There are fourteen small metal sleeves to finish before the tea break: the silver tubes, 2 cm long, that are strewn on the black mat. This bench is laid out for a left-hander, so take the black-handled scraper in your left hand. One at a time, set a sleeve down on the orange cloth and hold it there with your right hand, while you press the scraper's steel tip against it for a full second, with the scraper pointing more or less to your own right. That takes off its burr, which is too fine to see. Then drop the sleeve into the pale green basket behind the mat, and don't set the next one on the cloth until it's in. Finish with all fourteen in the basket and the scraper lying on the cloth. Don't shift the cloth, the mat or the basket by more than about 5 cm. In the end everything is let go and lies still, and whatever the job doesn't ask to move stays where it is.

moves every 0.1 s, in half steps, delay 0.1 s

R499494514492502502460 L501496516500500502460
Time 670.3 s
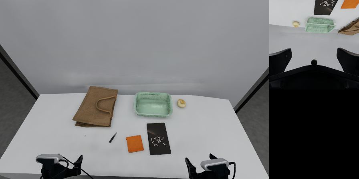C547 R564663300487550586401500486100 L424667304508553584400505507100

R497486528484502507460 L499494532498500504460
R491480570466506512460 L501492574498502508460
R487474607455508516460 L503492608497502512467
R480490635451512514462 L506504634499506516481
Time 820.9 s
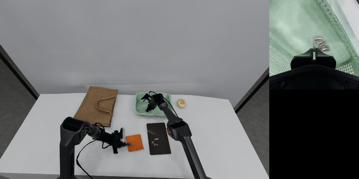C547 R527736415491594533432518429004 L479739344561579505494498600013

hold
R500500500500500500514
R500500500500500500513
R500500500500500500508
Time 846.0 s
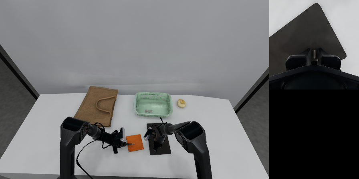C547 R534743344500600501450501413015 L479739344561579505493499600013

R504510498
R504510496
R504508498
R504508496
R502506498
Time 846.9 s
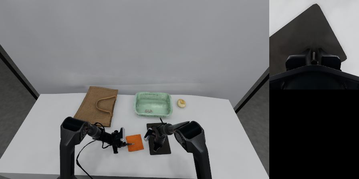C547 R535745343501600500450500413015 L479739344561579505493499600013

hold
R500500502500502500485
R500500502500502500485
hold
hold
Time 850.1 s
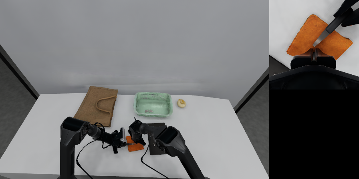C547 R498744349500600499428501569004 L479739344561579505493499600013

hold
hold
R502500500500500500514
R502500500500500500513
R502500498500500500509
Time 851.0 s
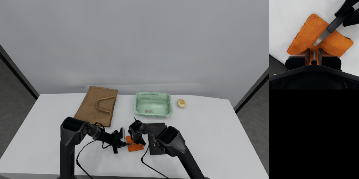C547 R499744349500600499428501569016 L479739344561579505493499600013

R506500508
R513500515
R519500519
R521500521500500498500
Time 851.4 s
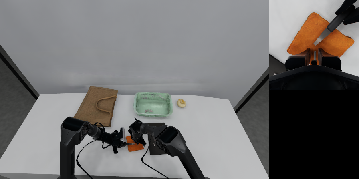C547 R500744350500600499428501569016 L479739344561579505493499600013

R517502519
R515502515
R509502514
R506502508
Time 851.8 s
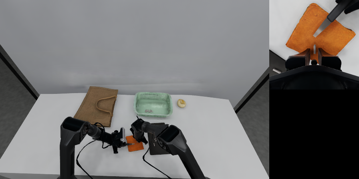C547 R502744352500600499429501570016 L479739344561579505493499600013

R502502506
R502502504
R502502504
R502502504
R502502504
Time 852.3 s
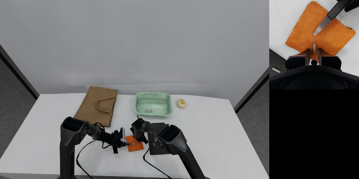C547 R502744353500600499428501570016 L479739344561579505493499600013

hold
hold
hold
hold
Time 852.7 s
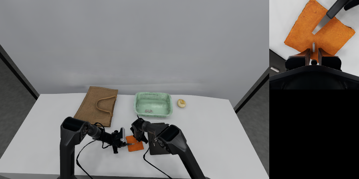C547 R502745353500600499428501569016 L479739344561579505493499600013

R502500498498500500484
R500500498498500500484
hold
hold
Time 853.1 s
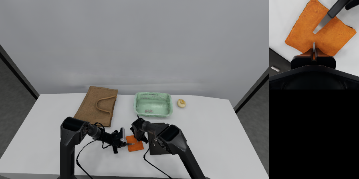C547 R503745353501600499428501569004 L479739344561579505493499600013

hold
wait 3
R498490500
R498482500
R498484500
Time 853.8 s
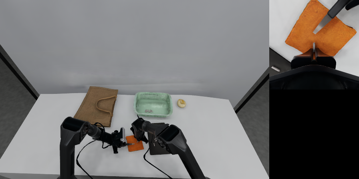C547 R503744353501600498428502569004 L479739344561579505493499600013

R498486502
R492486498504500502498
R486486495506500500498
R479488489508500498498
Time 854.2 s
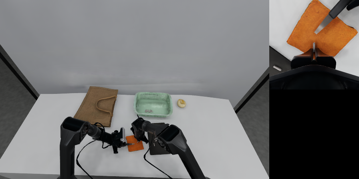C547 R503744353502600498428503569004 L479739344561579505493499600013

R475492481510500496498
R477492483510500498498
R481492487508500498498
R488492495506500500498
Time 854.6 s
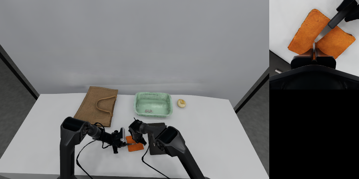C547 R500744350504600500428503569004 L479739344561579505493499600013

R492492500
R494492502
R494492504
R494492504
R496492504
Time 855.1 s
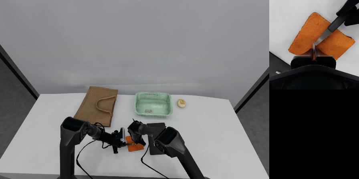C547 R500744349505600501428503569004 L479739344561579505493499600013

R496494504
R496496502
hold
hold
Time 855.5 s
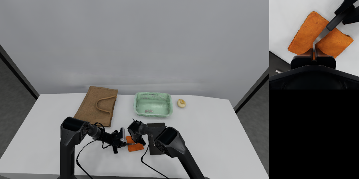C547 R499743350505600502428502569004 L479739344561579505493499600013

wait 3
R500504500 L502502500
R500510500 L506504502
R500512500 L508510504500502500490
R502514498 L510518506
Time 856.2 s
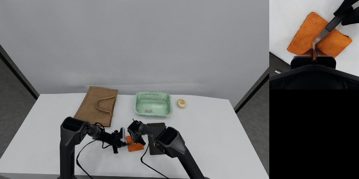C547 R499743350504600503428501569004 L479739344561579505494499600013

R504514496 L510520504498502502490
R504512496 L510518500
R504512496 L508512498
R504512496 L504508496
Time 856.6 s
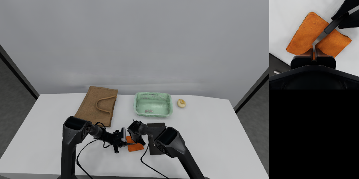C547 R499743350503600503428500569004 L480741345561579504495498600013

R504512496 L502506498
R504510498 L502506498
R502506498 L502506498
L500506498
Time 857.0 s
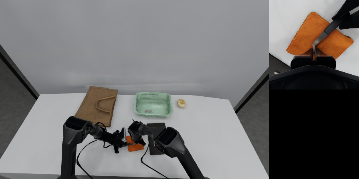C547 R499744349504600502428501569004 L480742345561579504495499600013

hold
hold
hold
hold
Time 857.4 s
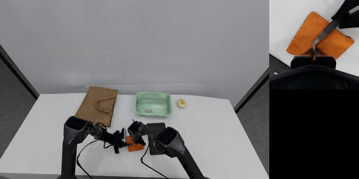C547 R499744349504600502428501569004 L480742345561579504495499600013

hold
L502500502
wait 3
L500504500
L500508500
L500508500498500500490
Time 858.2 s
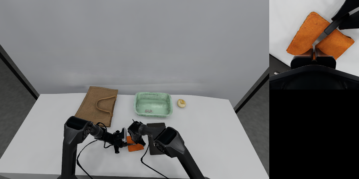C547 R499744349504600502428502569004 L481742345561580504495499600013

L500508500
L500508500
L498506500
L498506500
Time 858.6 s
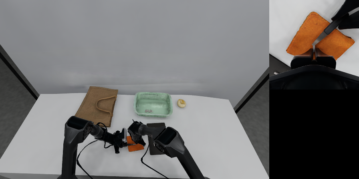C547 R499745349505600502428502569004 L481743345561579504495499600013

L498506500
L498504500
L498504500
L498504500
L498504500
L498504500
L498504500
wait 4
R500492500 L498490500
R500486500 L496476500
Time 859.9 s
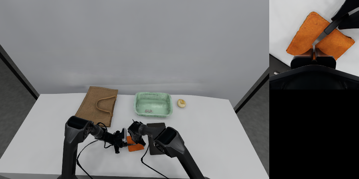C547 R500745349505600502428502569004 L481743345561579503495500600013

R506474508 L494474496500494506490
R515462515 L492472494503492512490
R534446552504496502498 L489474488503488514490
R550432586508494502498 L487478485503486514490
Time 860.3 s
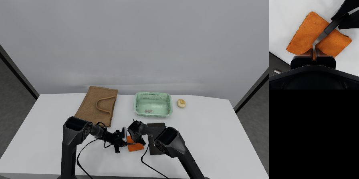C547 R499742350504600503427501569004 L481740345559581505492499600013

R560420627514488503498 L485486483501488512490
R565410653522484507498 L485494477498494510490
R567418659526476505498 L497486486
R569428655526472503498 L506480494
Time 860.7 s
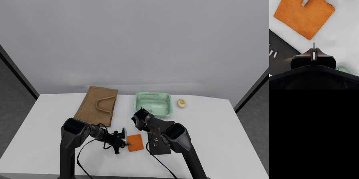C547 R506730371498599512424491564004 L478740344551586509486498599012

R571446657526472501498 L506482494
R573468655526472501498 L506484494
R571506641520476499498 L506484494
R566534627518480499498 L506484494
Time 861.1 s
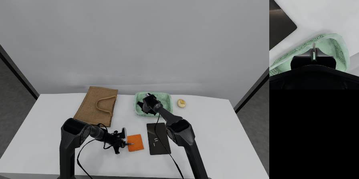C547 R516720399492595529416478550004 L478740344551586509486498599012

R550564590512486497498 L504488494
R537584560506488498498 L504492496
R522576533502494498498 L504496496
R511558522 L504496498
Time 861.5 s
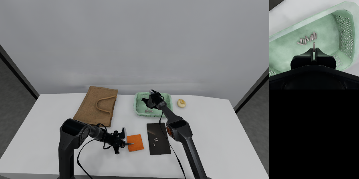C547 R523730413490594534413475542004 L478738343551585510485497599012

R509528514 L504498498
R509508514
R511500512
R510500510
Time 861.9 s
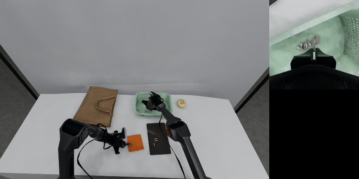C547 R523736414489594533412475541004 L479738343552585510486498599012

R510502508
R510502508
R510502506
R508502504
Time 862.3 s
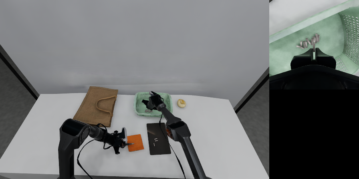C547 R523735415489593534412475541004 L479738343552585510486498599012

R504502502
hold
hold
hold
R500502498500498500517
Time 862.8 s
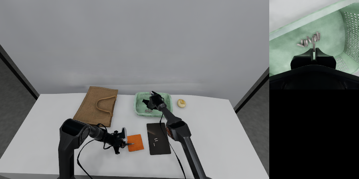C547 R524735415489593535412475541004 L479738343552585510486498599013

R500502498500498500517
R500502498500500500511
hold
R500496500
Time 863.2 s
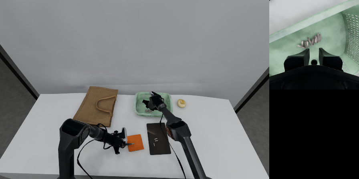C547 R524736415489593534412475540019 L479738343552585510486498599013

R500494502
R498494502
R498476498
R500458496
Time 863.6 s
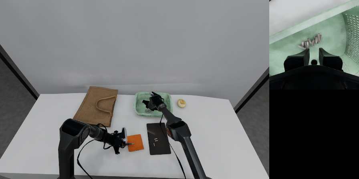C547 R524736415489593534412475540019 L479738343552585510486498599013

R501432470496498498500
R502416446492494496500
R503434400484490491500
R504460366479486489500
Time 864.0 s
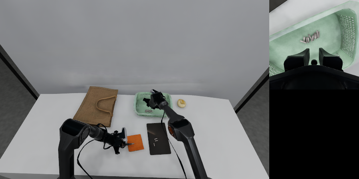C547 R525725410490594533412476540019 L479738343552585510486498599013

R501498338475480485500
R500520330475476485500
R502534330475474485500
R504540332475472485500
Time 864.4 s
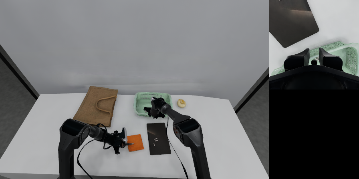C547 R527723383494598517407488536019 L479738343552585510486498599013

R505550338477474487500
R505560344477476489500
R504568380484482491500
R502572414488486495500
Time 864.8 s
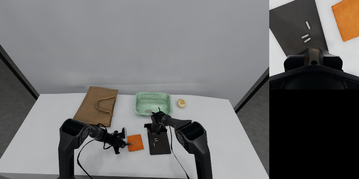C547 R528732356499600503403499525019 L479738343552585510486498599013

R498562454494490498500
R497556476496494498500
R497544486
R500536490
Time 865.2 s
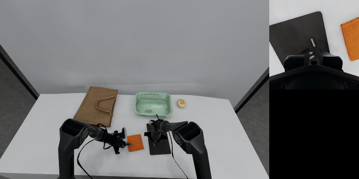C547 R528740349500600500402500521019 L479738343552585510486498599013

R500530490
R499526488
R499520488
R500514490
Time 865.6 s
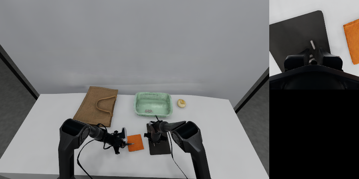C547 R528743349500600500402500521019 L479738343552585510486498599013

R501512488
R501512488
R502510490
R500506492
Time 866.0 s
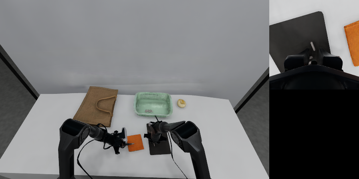C547 R528744348501600500402501520019 L479738343552585510486498599013

R500504496
hold
hold
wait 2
R500498500500500500481
